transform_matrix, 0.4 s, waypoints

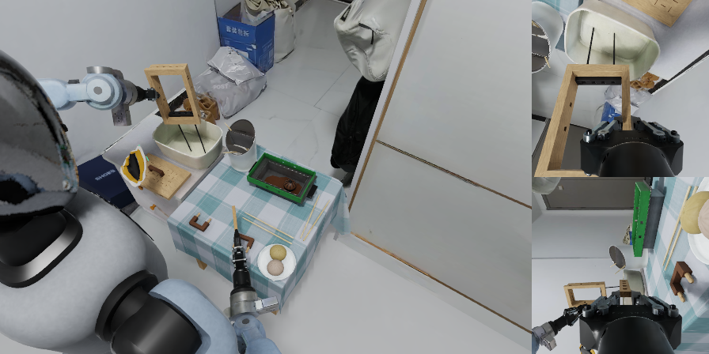R 341 -57 117, 77 64 0, 0 0 -100, 20. L 556 402 310, 73 28 -63, -43 90 -9, 16. Camera -26 -387 1001, 53 33 -78, 52 -86 0
right matrix: 0.641 -0.003 0.767 0.341 -0.767 -0.003 0.641 -0.057 0.000 -1.000 -0.004 0.117; gripper: 0.020
left matrix: -0.540 -0.426 0.726 0.556 -0.333 0.900 0.280 0.402 -0.773 -0.090 -0.628 0.310; gripper: 0.016

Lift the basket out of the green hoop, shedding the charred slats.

right matrix: 0.641 -0.003 0.767 0.341 -0.767 -0.002 0.641 -0.057 0.000 -1.000 -0.004 0.117; gripper: 0.000
left matrix: -0.523 -0.643 0.560 0.562 -0.533 0.759 0.373 0.413 -0.665 -0.104 -0.739 0.325; gripper: 0.000
